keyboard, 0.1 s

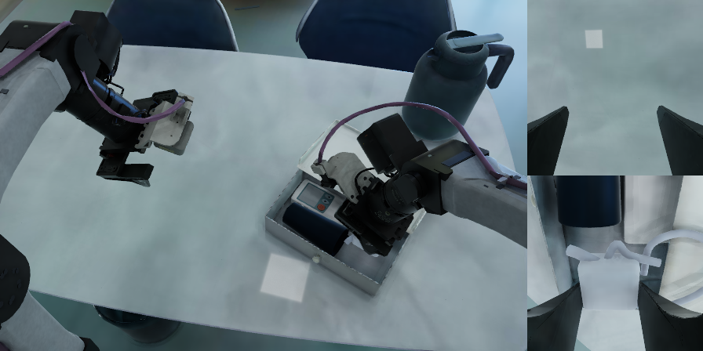R 170 679 329, -26 94 20, 59 -1 81, 50. L -185 551 408, 52 86 2, -28 19 -94, 85. Camera 766, -2 83 56, 100 3 0

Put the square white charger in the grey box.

R> d1 f5 s2 x40
